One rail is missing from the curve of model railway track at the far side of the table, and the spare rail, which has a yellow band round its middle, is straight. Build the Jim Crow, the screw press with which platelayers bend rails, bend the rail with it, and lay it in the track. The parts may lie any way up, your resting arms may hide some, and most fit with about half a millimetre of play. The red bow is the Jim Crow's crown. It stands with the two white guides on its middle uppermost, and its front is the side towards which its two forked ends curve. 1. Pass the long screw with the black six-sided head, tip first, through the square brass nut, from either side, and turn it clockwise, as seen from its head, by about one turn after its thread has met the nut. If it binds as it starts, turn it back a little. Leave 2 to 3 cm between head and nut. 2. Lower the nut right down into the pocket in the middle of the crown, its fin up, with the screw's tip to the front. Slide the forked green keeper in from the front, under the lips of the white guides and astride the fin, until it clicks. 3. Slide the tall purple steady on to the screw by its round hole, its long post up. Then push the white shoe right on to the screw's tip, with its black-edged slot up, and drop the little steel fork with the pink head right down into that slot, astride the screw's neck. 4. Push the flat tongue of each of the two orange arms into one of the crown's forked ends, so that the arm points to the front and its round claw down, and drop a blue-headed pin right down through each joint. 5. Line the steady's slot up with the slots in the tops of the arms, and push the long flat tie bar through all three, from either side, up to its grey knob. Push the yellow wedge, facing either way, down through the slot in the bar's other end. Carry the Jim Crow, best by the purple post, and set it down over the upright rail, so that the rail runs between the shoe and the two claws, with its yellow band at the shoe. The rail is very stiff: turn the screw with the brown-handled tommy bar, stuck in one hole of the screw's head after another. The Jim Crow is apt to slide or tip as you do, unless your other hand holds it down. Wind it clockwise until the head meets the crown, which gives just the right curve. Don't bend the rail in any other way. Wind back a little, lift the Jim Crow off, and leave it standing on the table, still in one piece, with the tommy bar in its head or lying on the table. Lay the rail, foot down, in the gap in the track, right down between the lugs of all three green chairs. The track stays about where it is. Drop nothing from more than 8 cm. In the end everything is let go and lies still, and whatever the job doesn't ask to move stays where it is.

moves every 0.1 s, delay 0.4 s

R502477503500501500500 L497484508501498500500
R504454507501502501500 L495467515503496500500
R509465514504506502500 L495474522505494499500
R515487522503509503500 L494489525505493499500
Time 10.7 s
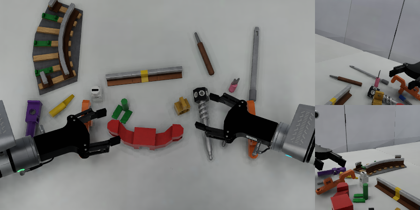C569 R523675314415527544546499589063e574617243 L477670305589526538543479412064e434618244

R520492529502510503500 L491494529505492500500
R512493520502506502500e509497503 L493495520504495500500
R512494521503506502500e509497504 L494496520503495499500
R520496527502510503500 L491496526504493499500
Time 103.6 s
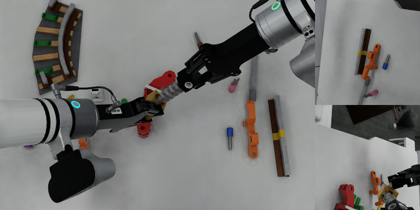C569 R511636313431570483429429497030e582553283 L499648303565571529431570482023e424541282

R499500501465535492490 L501497502
R499500500465535492490 L500498501500500501490
R499500500465535491490 L499500501500501502490
R499500500465535491490 L499500501
R499500500465535492490 L500500501501501501490
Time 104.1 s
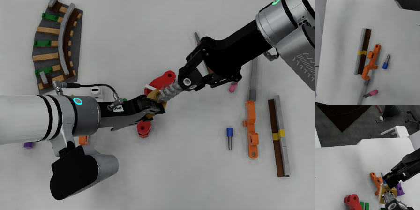C569 R512636313431570483429437531030e581553283 L499648304564572528431569481023e425539282

R499500500465535492490 L500500501
R499500500465535491490 L500500501
R499500499465535491490 L500500501500501500490
R499500500465535492490 L501500500
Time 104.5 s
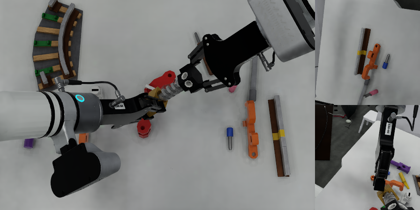C569 R512636313431570483464487592030e578551284 L500647305563572528429568483023e426538282

R499499500465535492490 L501500501501501500490
R499499500465535491490
R499500500465535491490e498498500 L501501500500500499490
R499501500465535492490e499500500 L501501499
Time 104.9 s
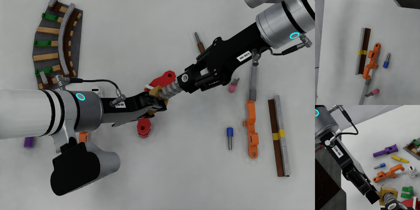C569 R512637313431570482519541589030e576549284 L500646305563572528429569484023e426538282

R501501500465535492490 L502501499500500498490
R501500499464535491490 L502501499
R500500500465535491490 L502501500
R500501500465535491490 L502500500499499499490
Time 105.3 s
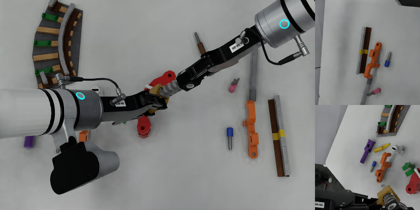C569 R511636313431570483563570534030e573548284 L500646306564571529429569486023e425538282

R499501500465535491490 L502500499
R499501499465535491490 L501500498499499499490
R500500499465535491490 L502500498
R500501499464535492490 L502500498499499499490
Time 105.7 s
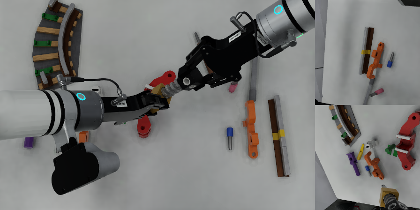C569 R512636313430570483571562467030e572547285 L501646306566570529431571486023e424539282

R500501499465535492490 L501500498498498499490
R500501499465535491490 L501500498
R500500499464535491490 L501499498
R500501499465535492490e499502500 L501499498498499501490
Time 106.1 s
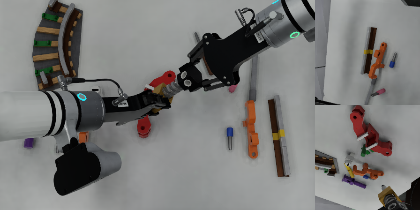C569 R512636313431570483535511407030e568546285 L502645306566569529432572485023e424540282

R499501499465535492490e500501500 L501499498
R500500500465535492490 L501498499499499502490
R500500500465535492490
R500500500465534491490 L501499499499500501490
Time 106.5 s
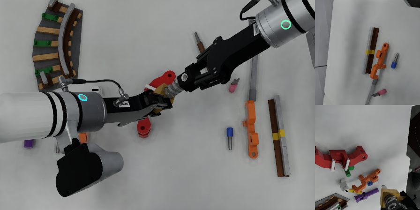C569 R512636313431570483486463408030e566546285 L502645305567568530433572483023e424540282

R500501499464534491490 L500499499498500502490
R499500499465535492490 L500499500
R499500500465535492490 L500499501
R499500500465535491490 L500499500500501502490
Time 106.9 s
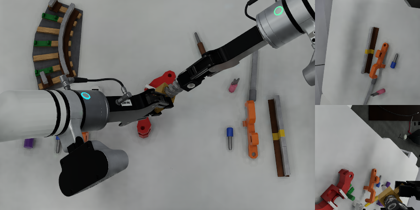C569 R512636313430570483440430460030e565547286 L503644305565570530432571481023e427537282

R499500500465535491490 L499499501
R499499500465535492490 L499499501
R499500500465535492490 L500499501501501501490
R499500500465535492490
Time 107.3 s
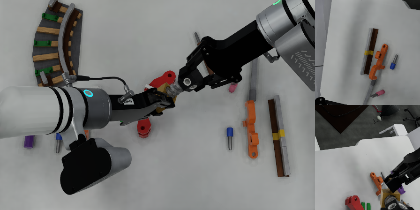C569 R512636313431570483430439536030e563547286 L503644305564571528431570481023e428536282

R499500499465535492490e501499500
R499500499465535491490e501499500 L500500500500501501490
R501500500464535491490 L501500501501501500490
R500500500465535492490 L501500501
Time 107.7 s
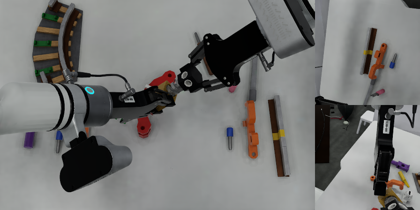C569 R512636313431570483467490594030e561548286 L503643306563572528429569483023e428534282

R499501499465535492490 L501500500501501500490
R500501499480520495490
R500500500496504499490
hold
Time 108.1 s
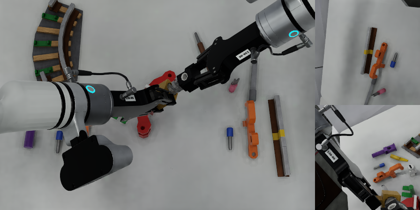C569 R512636313431570483522544587030e560547286 L504642306563572529429569484023e429534282

hold
R500500500500500500525
R500500500500500500525
R500500500500500500521
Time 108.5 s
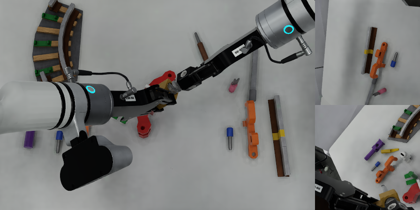C569 R512636313430570483544560566030e559548286 L504642306564572529429569485023e429534282

R501501499500500500505
hold
hold
hold
R504497501
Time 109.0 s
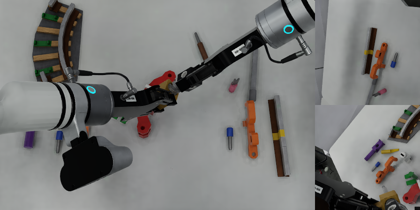C569 R511636313430570483544560566053e559548286 L504642306564572529429569485023e429534282

R507493502
R514486503 L499504503495493498490
R521481505 L498508506491486497490
R523479506 L497510507491483496490
R523480505 L497509507491483496490
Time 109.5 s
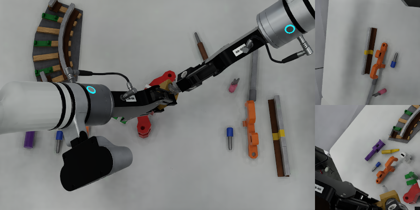C569 R512635313430569483544561566053e560547286 L504643306564572529429569485023e429535282

R514488503516484503500 L498509506490484496490
R506497501531469507500 L498510506490484496490
R501500499534466508500 L498509507491483495490
R502501500534466508500 L498509506491483495490
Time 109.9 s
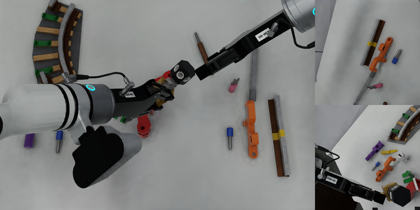C569 R518629315430569483544561566053e563545285 L503645308561572532436569468023e430536283

R501501500534466508500 L498510506491483495490
R502501500534466508500 L497510506492483495490
R502501500534466508500 L497510506492483494490
R502501500535466508500 L498510506492484494490
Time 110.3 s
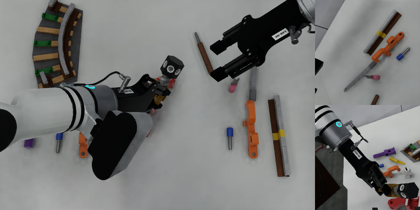C569 R521626316430570483502526597053e567545285 L502649311557573537453566442023e432540285

R502501501535466508500 L497510507492484494490
R502500500534466507500 L497509507492483494490
R502500500534466507500e510499498 L497510506492483494490
R501501500534466508500e511500498 L497510506493483493490
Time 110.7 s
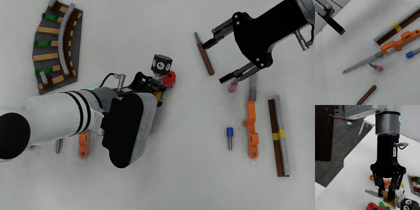C569 R521626316430569482451472583053e568545285 L501653314553573542475561425023e433544286

R504502501534466508500 L497510506493483493490
R503502501534466508500 L497510506493483493490
R502501500535466508500 L497510506493483493490
R502501500535466508500 L497511506493483493490
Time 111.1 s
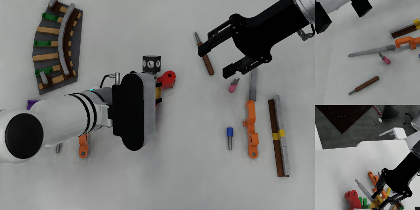C569 R521625316430569482429437531053e570544284 L500656317550574546497554416023e433548287

R502500500534466508500 L497511505493484493490
R502501501534466508500 L497510505494484492490
R503501501534466508500 L496510506494483492490
R502501501534466508500 L496511505494483492490
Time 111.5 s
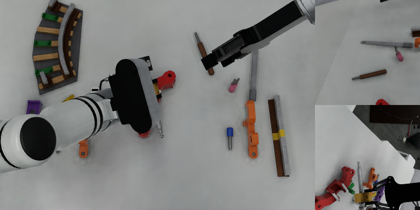C569 R521626316430570483446433449053e573544284 L499660320545573551528543414023e433555287

R502501500535466508500 L497511505494483492490
R502501500535466508500 L497511505494483491490
R502501500534466508500 L497511505495484491490
R502501500534466508500 L497511504495484491490
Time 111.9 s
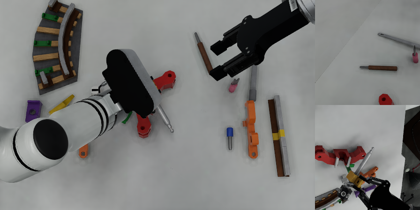C569 R521626316430569482494470405053e575545283 L498663323540573555552531421023e431562287

R502501500534466508500 L497511504495483491490
R502501500534466508500 L497512504495483491490
R502502500534466508500e511503497 L498516502496486492490
R503502501535467508500e511503497 L499518501497489493490
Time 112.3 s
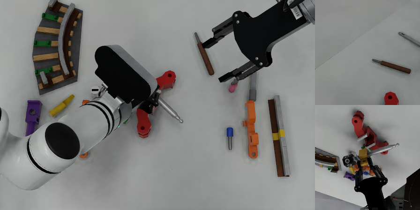C569 R521625316430569482546524415053e577545283 L497667326536572559574517435023e430570285

R504518500522483503500 L500512499498494497490
R501531498507498498500 L501504498
R499536497504501498500
R499537497505501498500
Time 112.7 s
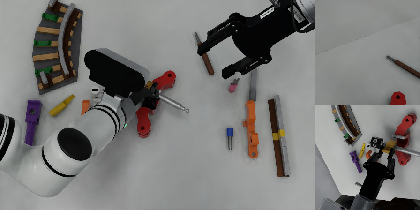C569 R521625316430569482571565473053e580546282 L496672328531571563588504452023e430578283

R499538496504502498500
R498536497504502498500
R497536496504502498500
R497536496504501498500
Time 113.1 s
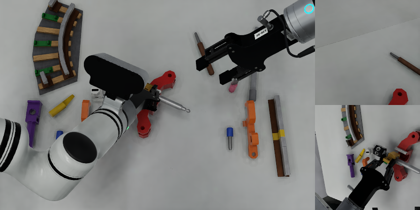C569 R521635316431572487573568489053e582547282 L495674328530572563590502455023e430581282

R498534496504501499500
R498522496e505515498
R498518496501501499500
R499519498502501499500
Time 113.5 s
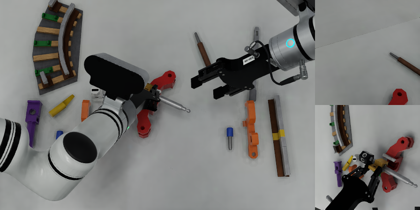C569 R520652315434575495575566493053e584552282 L496674328530572563589502455023e430581282

R499518496502501499500
R499515497
R499511498501500499500
R499510499
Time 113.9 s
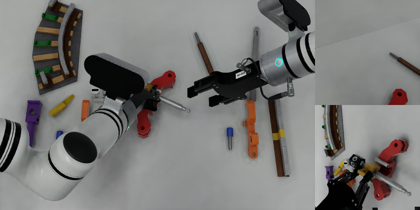C569 R520661315435576499576565495053e585558282 L496674328530572563589502455023e430581282

R499508498
R500508498501500500500
R500508499
R500508498
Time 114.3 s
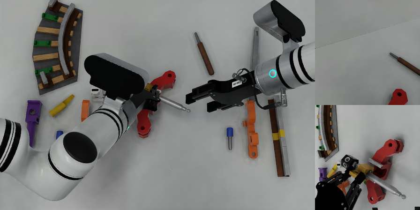C569 R519666314436576502576564495053e586561281 L496674328530572563589502455023e430581282

R499506498501500500500
R500503499
R500501498
hold
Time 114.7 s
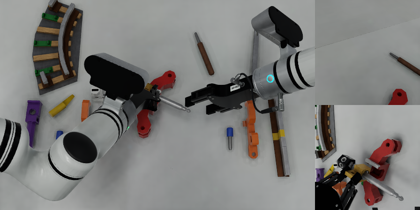C569 R519669314436577503576564496053e586563281 L496674328530572563589502455023e430581282

hold
hold
L501500500500501498490
L503500500501501497490
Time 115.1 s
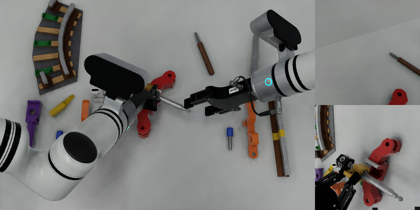C569 R519670314436576503576564496053e586564281 L496674328530572563589502455023e430581282

hold
hold
hold
hold
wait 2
